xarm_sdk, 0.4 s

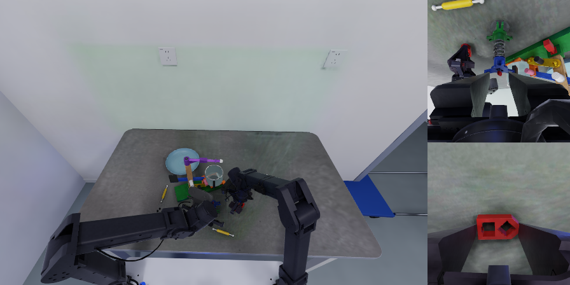R 312 -159 17, -1 0 -100, -81 58 1, 51. L 235 -12 144, 61 -29 -74, 42 91 0, 24. Camera -75 -39 849, 70 1 -71, 2 -100 0
right.set_servo_cartesian([312.3, -159.3, 16.6, 179.7, -0.3, -125.5])
right.set_gripper_position(490)
left.set_servo_cartesian([234.6, -11.7, 143.7, -179.7, 42.6, 155.3])
left.set_gripper_position(234)

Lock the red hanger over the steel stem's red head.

right.set_servo_cartesian([312.2, -159.3, 16.6, 179.8, -0.1, -125.5])
right.set_gripper_position(85)
left.set_servo_cartesian([245.2, -21.5, 164.3, -176.7, 54.3, 171.3])
left.set_gripper_position(305)
